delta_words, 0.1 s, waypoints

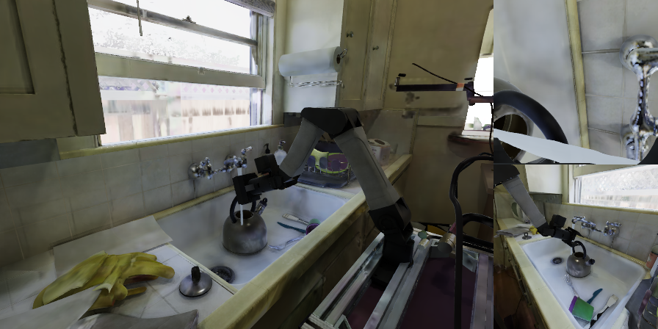R -11 344 922, -70 41 59, -24 -91 34, 54. Camera 408, 0 25 97, 100 0 0

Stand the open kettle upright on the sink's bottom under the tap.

R right 8 down 17 near 7 tipnear 3 tipright 3
